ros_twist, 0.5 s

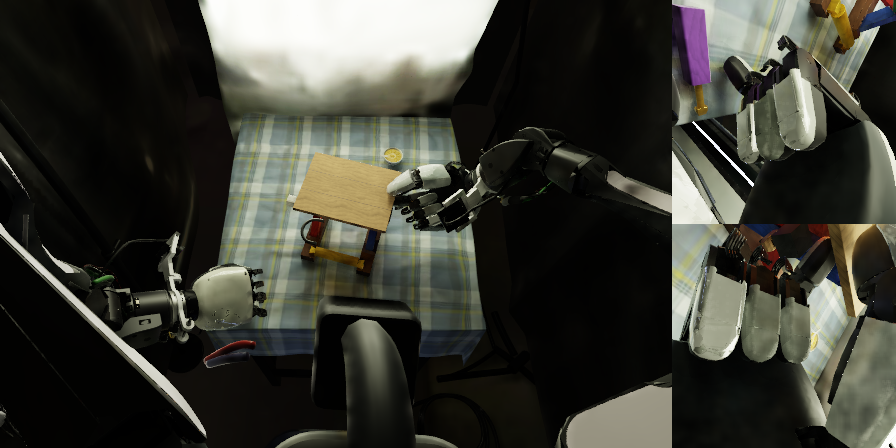R 406 -62 141, 42 91 1, 1 -1 100, 14, tips 45 92 66, 45 52 70, 24 75 6, 38 73 -9, 50 73 -26. L 255 221 17, -1 -1 -100, 24 -97 0, 38, tips 37 -104 73, 39 -39 76, 23 -73 11, 38 -73 -4, 48 -73 -18. Camera -12 25 755, 50 1 -86, 3 -100 1

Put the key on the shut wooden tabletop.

right_twist: {linear: {x: 0.000, y: 0.000, z: 0.000}, angular: {x: 0.00, y: 0.00, z: 0.00}}
right_gripper: {position: 0.013}
right_thumb: {thumb_x: 0.000, thumb_y: 0.000, thumb_z: 0.000}
right_index: {index_x: 0.000, index_y: 0.000, index_z: 0.000}
right_middle: {middle_x: 0.000, middle_y: 0.000, middle_z: 0.000}
right_ring: {ring_x: 0.000, ring_y: 0.000, ring_z: 0.000}
right_little: {little_x: 0.000, little_y: 0.000, little_z: 0.000}
left_twist: {linear: {x: 0.002, y: 0.000, z: -0.003}, angular: {x: 0.00, y: -0.01, z: 0.00}}
left_gripper: {position: 0.032}
left_thumb: {thumb_x: 0.000, thumb_y: 0.000, thumb_z: 0.000}
left_index: {index_x: 0.000, index_y: 0.000, index_z: 0.000}
left_middle: {middle_x: 0.000, middle_y: 0.000, middle_z: 0.000}
left_ring: {ring_x: 0.000, ring_y: 0.000, ring_z: 0.000}
left_little: {little_x: 0.000, little_y: 0.000, little_z: 0.000}
